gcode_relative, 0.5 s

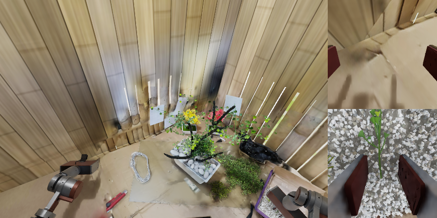R 311 -573 32, 10 -24 -96, -93 -37 0, 29. L 551 421 114, 73 1 -68, 1 -100 0, 84. Base. Camera 60 1 930, 76 0 -65, 0 -100 0

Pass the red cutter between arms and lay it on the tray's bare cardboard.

T1 G91 G1 X8.5 Y0.9 Z62.5 A-1.2 B-1.3 C7.0 S61.6
